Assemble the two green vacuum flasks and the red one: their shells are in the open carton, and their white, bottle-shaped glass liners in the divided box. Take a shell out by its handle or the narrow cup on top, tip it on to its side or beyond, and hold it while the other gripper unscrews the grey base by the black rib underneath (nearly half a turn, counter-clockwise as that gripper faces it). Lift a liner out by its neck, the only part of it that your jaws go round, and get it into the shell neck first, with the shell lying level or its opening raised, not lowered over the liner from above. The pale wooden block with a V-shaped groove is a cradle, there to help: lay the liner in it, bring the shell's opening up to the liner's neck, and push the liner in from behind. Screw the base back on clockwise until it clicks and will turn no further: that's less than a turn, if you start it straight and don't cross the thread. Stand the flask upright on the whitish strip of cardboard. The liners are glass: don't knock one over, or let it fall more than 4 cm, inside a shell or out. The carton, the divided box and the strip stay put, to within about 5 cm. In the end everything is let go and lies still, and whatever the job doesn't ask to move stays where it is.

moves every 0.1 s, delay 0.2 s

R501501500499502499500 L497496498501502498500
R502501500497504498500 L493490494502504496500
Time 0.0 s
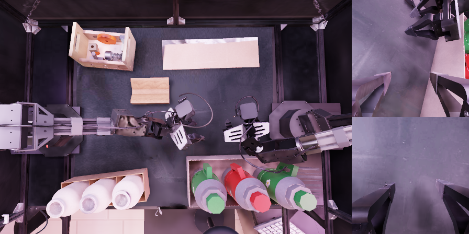C586 R559701263489586550597500523058 L521692250583556498467552579057

R501501500497504498500 L494488495502504496500
R500500500497504498500 L495481494502504494500
R498499499496504498500 L493481493502505494500
R498499499496505497500 L492478492502506493500
R498499499495506497500 L491478491502507493500
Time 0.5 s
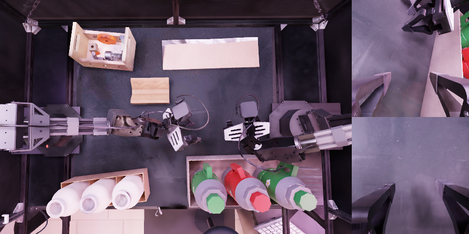C586 R560702262495588546599496517058 L518690248585553494474551582057

R498499499495506497500 L491479492503507493500
R498499500497504499500 L494483495502505495500
R497499498497503499500 L494484496502504495500
R497498497496504498500 L492483495502505494500
R497498497495505498500 L490481494503506493500
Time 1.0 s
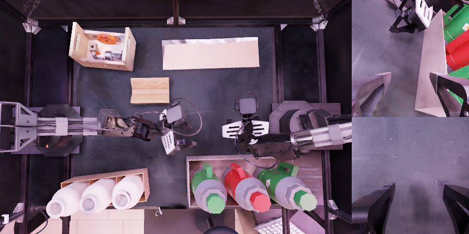C586 R561703262503591542599493510058 L515685245587548488484550585057

R497499497494505498500 L490480494503506493500
R497499497494505498500 L490480493503506493500
R498499498495505498500 L492482494502506493500
R497498496495504498500 L492484494503506493500
R495497496494504499500 L491484494503506493500
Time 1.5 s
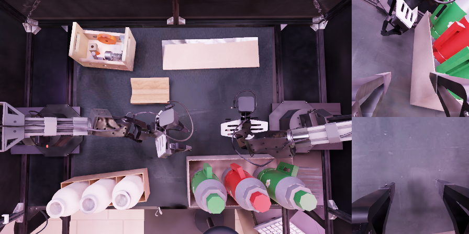C586 R562703261509593535599489504058 L511680242589542483495548588057

R495497494493505499500 L489483493503506493500
R495498495493505498500 L489482494502507493500
R496498495493505498500 L489483494503507493500
R496498496494504499500 L491485496502505494500
R494497494494503500494 L491487494502505494500
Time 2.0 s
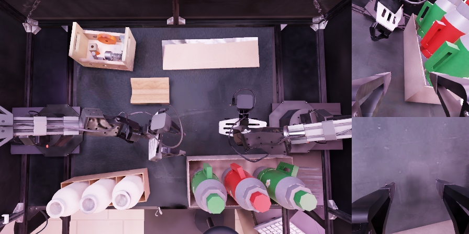C586 R562703258516596525599484498058 L506674239590535475508544590057

R493496493493503500494 L490486494502506494500
R493496492493504499500 L489486493502506493500
R493497493493504499500 L488485493502507493500
R493496493492504499500 L488486493502507493500
R494496494494503500500 L491489495502505495500
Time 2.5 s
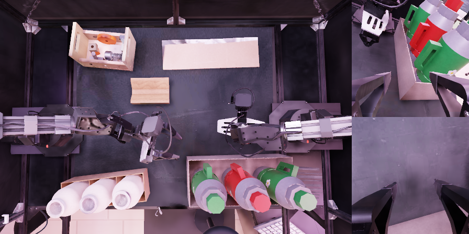C586 R561702255520597515598481495052 L502670235590528467520540590057

R493496493494503501500 L491489494502505495500
R492495492493503500500 L490489493502506494500
R491495491491503500500 L489487493503507493500
R491494491491503500500 L488488493502507493500
R490494490491503501500 L488488492502507493500
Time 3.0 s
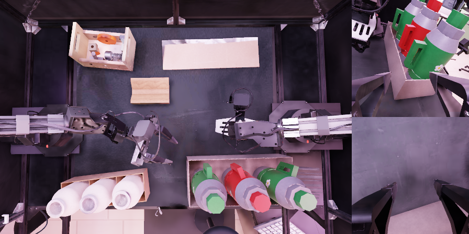C586 R560701252522597505597478493052 L498666232589523460530536589057

R491495493494502501500 L491490495502504495500
R491495493494502501500 L491492495502505495500
R489493491492502502500 L489492493502506495500
R488492490491502502500 L488491493502507494500
R488492490491502502500 L487490492502507494500
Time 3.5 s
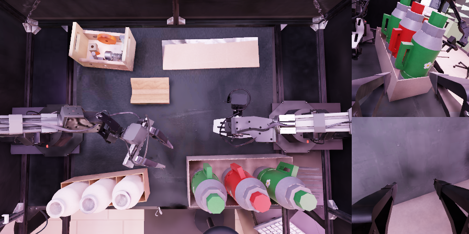C586 R558700248523597493597477492052 L493662228586518452542530586057

R488492489491503502500 L487490492502507494500
R491494492494502502500 L492493495501504496500
R489493492493502502500 L492494495501505496500
R488492491492501503500 L490494494501506495500
R486490490491501503500 L487493493502507494500
